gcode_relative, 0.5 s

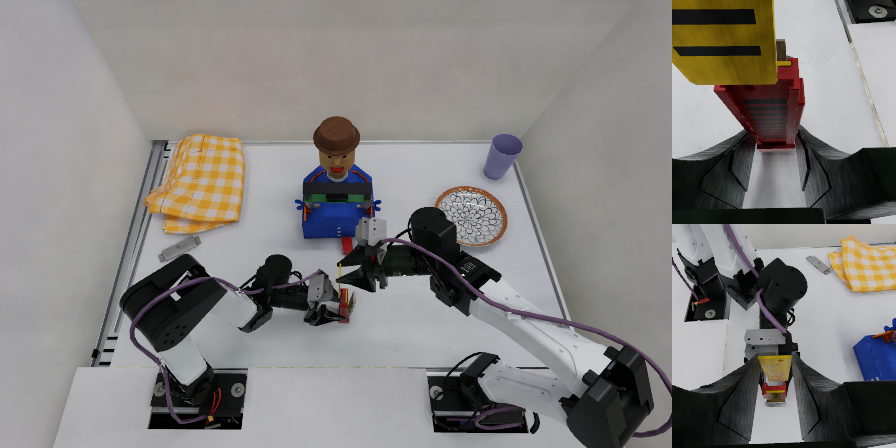R 182 -11 244, 5 98 -21, 100 -4 2, 30. L 177 -11 47, -4 -97 -26, -100 4 -1, 40. Camera -139 -17 935, 53 2 -85, 1 -100 -2

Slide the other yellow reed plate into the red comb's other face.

T1 G91 G1 X0.4 Y-0.6 Z-0.1 A0.1 B0.1 C0.4 S0.0
T2 G91 G1 X0.0 Y0.0 Z0.0 A0.0 B0.0 C0.0 S29.9
